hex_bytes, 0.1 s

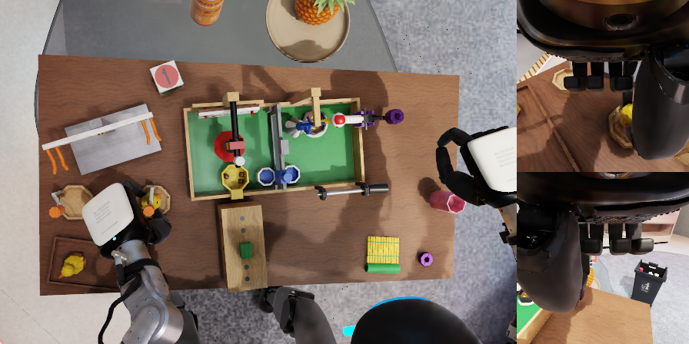R 451 710 10, -11 91 40, 22 41 -89, 0, tips -29 -88 198, -26 -104 208, -11 -72 124, 12 -75 124, 33 -86 130. L -49 835 -94, 29 95 13, -61 8 79, 31, tips 3 78 200, 4 127 207, 10 76 122, 32 81 120, 54 87 122. Camera 1016, 18 98 -5, 98 -18 0

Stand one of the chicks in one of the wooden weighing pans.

800800800800800800FFF8008008008008008008008008008008008008008008007FD8087FC800800800FFF800800800800800800800800800800800800800800800
